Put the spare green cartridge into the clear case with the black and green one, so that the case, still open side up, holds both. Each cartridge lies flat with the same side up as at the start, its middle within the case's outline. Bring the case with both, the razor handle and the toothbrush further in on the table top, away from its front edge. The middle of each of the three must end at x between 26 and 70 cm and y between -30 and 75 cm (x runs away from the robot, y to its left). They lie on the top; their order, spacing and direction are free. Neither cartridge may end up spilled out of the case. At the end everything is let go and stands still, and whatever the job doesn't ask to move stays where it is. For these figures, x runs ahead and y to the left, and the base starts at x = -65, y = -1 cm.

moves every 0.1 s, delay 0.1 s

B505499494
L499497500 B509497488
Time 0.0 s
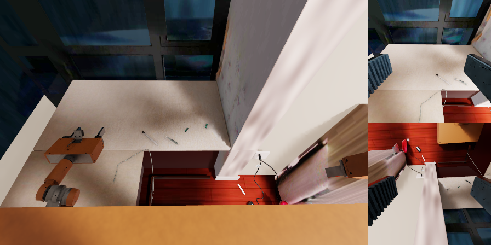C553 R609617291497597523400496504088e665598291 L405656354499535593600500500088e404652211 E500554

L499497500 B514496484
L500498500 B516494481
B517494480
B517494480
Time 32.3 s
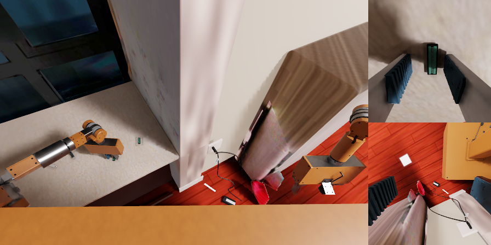C553 R607660292500597476400499498088e669604266 L402719353500600500600500493038e368627285 E500554

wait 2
L500501500500501500500
L501503501
L501503501
L500502500
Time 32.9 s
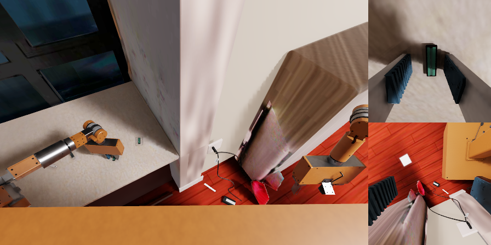C553 R607660292500597476400499498088e669604266 L402720353500600500600500492038e368627285 E500554

L500502500
L500503500
L500503500
L500500500
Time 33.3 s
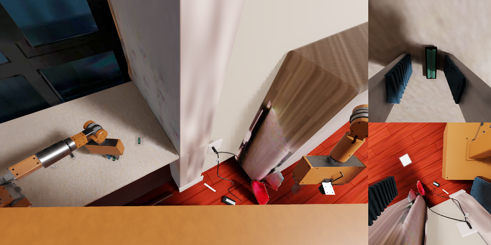C553 R607660292500597476400499498088e669604266 L402721353500600500600500492038e369627285 E500554

L500500500
hold
L500499500
L500499499
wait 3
L500499500500500500494
L500498500500500500494
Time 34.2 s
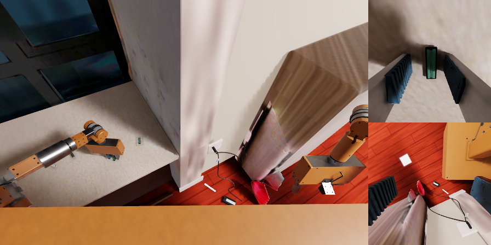C554 R608661292500597476400499498088e670605266 L403722354500600500600500492036e369628286 E500554

L500498500500500500472
L500499500500500500474
L500499500500500500484
L499499500500500500495
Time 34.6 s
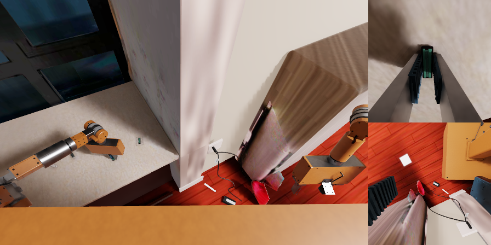C554 R608661292500597476400499498088e670605266 L403721354500600500600500492012e369628286 E500554

hold
hold
hold
L500493500
L500486500
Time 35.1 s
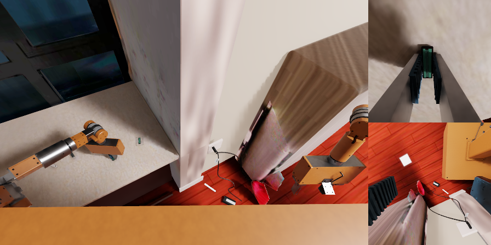C554 R608661292500597476400499498088e670605266 L403720354500600500600500492011e368627286 E500554

L500477501
L500470501
L499482501
L500496501
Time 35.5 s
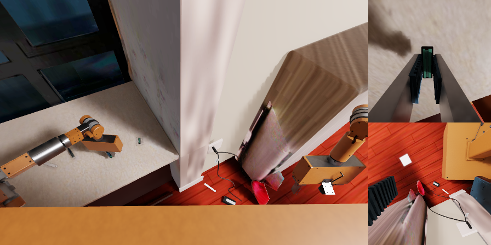C554 R608661292500597476400499498088e670605266 L404711354500600500600500492011e366626286 E500554

hold
hold
L507500505500497500490e508501505
L525502519500491500490e528503517
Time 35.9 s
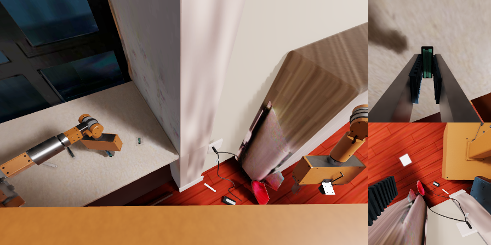C554 R608661292500597476400499498088e670605266 L404711354499600500600501494011e370625289 E500554

L546501532500486500504e549502529
L560497536500484499500e560498534
L558493530500486499490e556494530
L540493518500492500490e538494519
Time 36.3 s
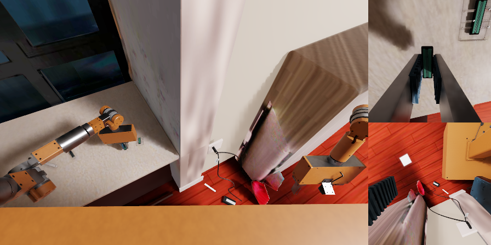C554 R608661292500597476400499499088e670605266 L428711369500600500598500517011e387625299 E500554

L517496508500497500504e516497507
L503499502
L500500500500500500490
hold
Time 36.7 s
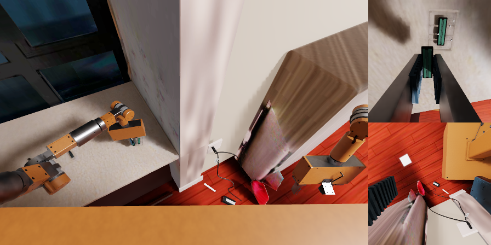C554 R608661292500597476400499498088e670605266 L430710370500600500598500519011e393624302 E500554

L500500500500500500504
L499501505e504500500
L498505516502500500490e515500503
L498511522e526499505
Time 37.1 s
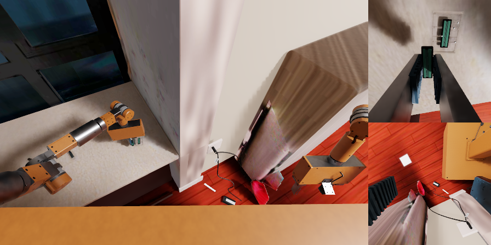C554 R608661292500597476400499498088e670605266 L428712374499600501598501519011e399624303 E500554

L501515517500500500504e534497507
L505516508498501499500e532496506
L507512501498501499490e522497504
L504504499e508499501
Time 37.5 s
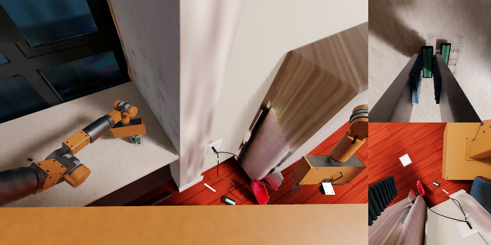C554 R608661292500597476400499499088e670605266 L429718377499600499598501518011e407623305 E500554

L501500499500500500504
hold
L501500501500500500490
L500500500
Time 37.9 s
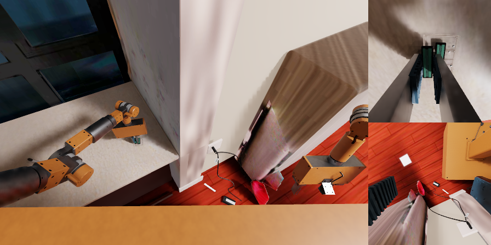C554 R608661292500597476400499499088e670605266 L430718377500600500598500518011e409623305 E500554

L499500499500500500504
hold
L500500500500500500490
L501501501
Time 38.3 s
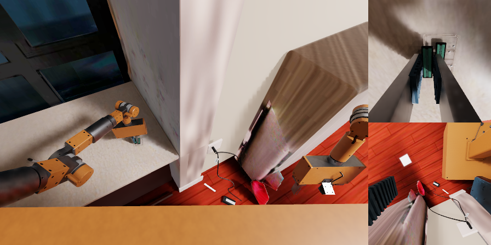C554 R608661292500597476400499499088e670605266 L430718377500600500598500518011e409623305 E500554

L501502501500500500504
L501503500
L501502500500500500490
L500502499
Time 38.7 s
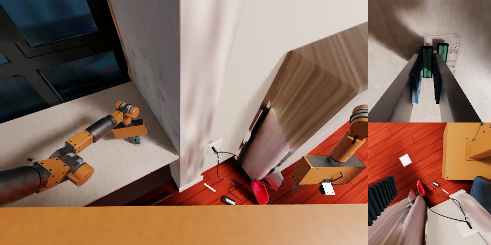C554 R608661292500597476400499499088e670605266 L430719377499600500598501519011e409623305 E500554

L500502500500500500504
L500502500
L500502500500500500490
L500502500
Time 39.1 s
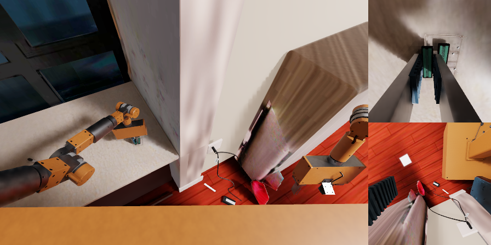C554 R608661292500597476400499499088e670605266 L430720378499600500598501519011e410623306 E500554

L500500500500500500504
L500500500
L500501500500500500490
hold
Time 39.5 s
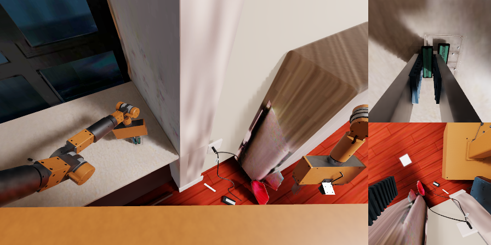C554 R608661292500597476400499499088e670605266 L430720378499600500598501519011e410622306 E500554

L500500500500500500514
L500500500500500500511
L500500500500500500505
hold
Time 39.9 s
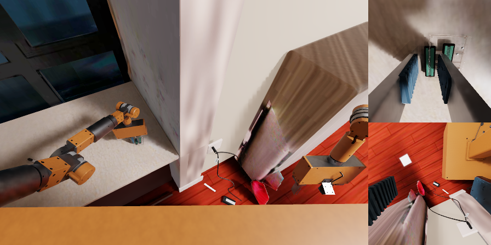C554 R608661292500597476400499499088e670605266 L430720378499600500598501519022e410622306 E500554

hold
hold
L500494500
L500488500
L503493501501500500540
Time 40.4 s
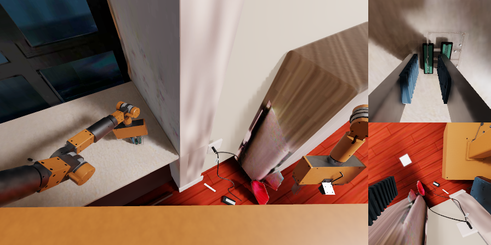C554 R608661292500597476400499499088e670605266 L430718378500600500598501518022e410623306 E500554

L504499502500500500540
L504500501500500500530
L504498502500500500517
L504498502500500500505
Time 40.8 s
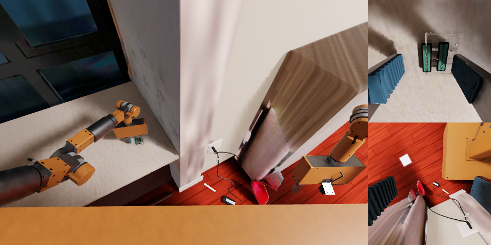C554 R608661292500597476400499499088e670605266 L431718378499600499598501519062e410622306 E500554

L504499502
L503499501
hold
hold
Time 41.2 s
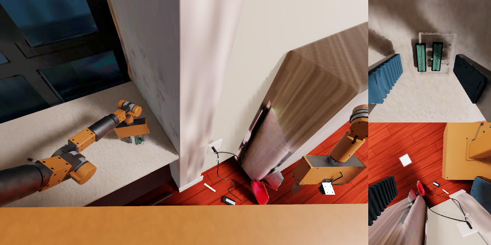C554 R608661292500597476400499499088e670605266 L432718378499600500598501519062e411622306 E500554

hold
L501501501
L502503501500501499500
L503503500
L502503501500501500500
L503503501
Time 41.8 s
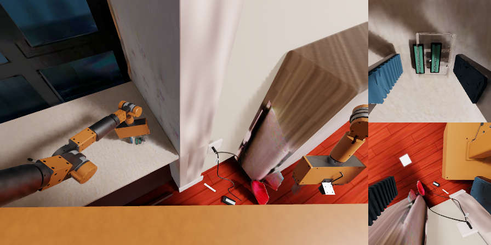C554 R608661292500597476400499499088e670605266 L433719379500600500598500518062e413621307 E500554

L503503501500501500500
L502503500
L501502500
L500502500
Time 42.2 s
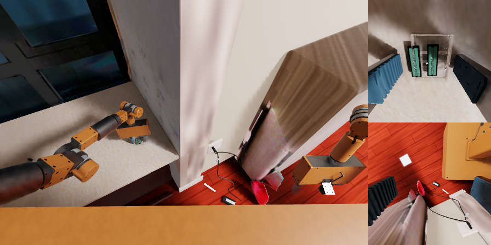C554 R608661292500597476400499499088e670605266 L434721379500600500599500517062e414620308 E500554

L500502500
L500502500
L500502500
L500502500
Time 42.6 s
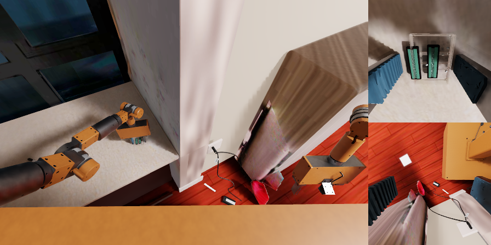C554 R608661292500597476400499499088e670605266 L434722379500600500599500516062e414620308 E500554

L500502500
L500500500
L500500500
L500500500
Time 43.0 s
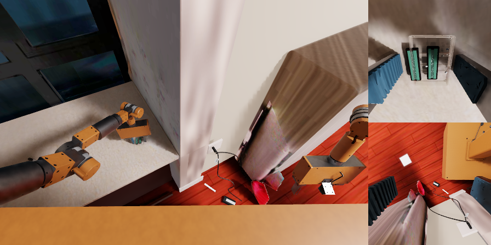C554 R608661292500597476400499498088e670605266 L434722379500600500599500516062e415620308 E500554

L499498499
L500498499
hold
L500500500500500500494
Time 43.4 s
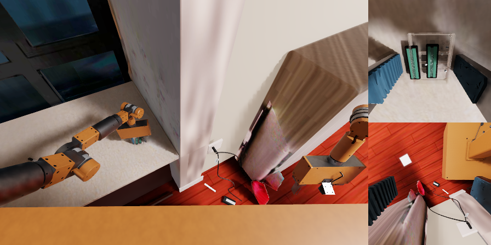C554 R608661292500597476400499499088e670605266 L434722379500600500599500516062e415620308 E500554

L500500500500500500494
L500500500500500500478
L500500500500500500480
L500500500500500500489
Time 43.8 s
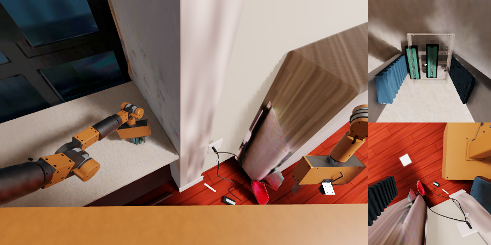C554 R608661292500597476400499499088e670605266 L434722379500600500599500516041e415620308 E500554

hold
hold
hold
L500496500500501500507
L499493500
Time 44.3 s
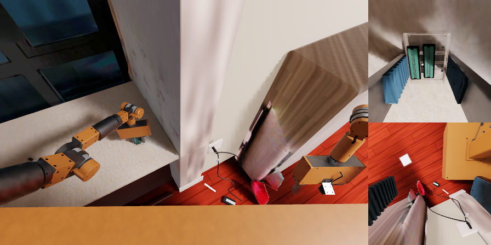C554 R608661292500597476400499499088e670605266 L434721379500600500599500516041e414620308 E500554

L500488500
L500484500
L500491500
hold
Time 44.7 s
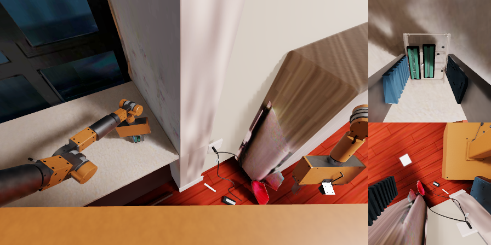C554 R608661292500597476400499499088e670605266 L435716379500600500599500515041e412622307 E500554

hold
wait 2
L496500500
L491500500
L482500499
